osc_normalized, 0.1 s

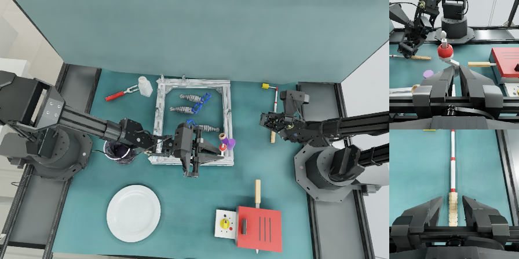R 198 -317 30, 61 -8 -79, -12 -99 1, 34. L -5 -85 165, -2 -98 -20, -100 2 -1, 6. Camera -175 -21 802, 36 2 -93, 7 -100 1

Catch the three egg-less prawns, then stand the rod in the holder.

[0.010, 0.000, -0.013, 0.000, 0.000, 0.000, 0.05, 0.000, 0.000, 0.000, 0.000, 0.000, 0.000, 1.00]
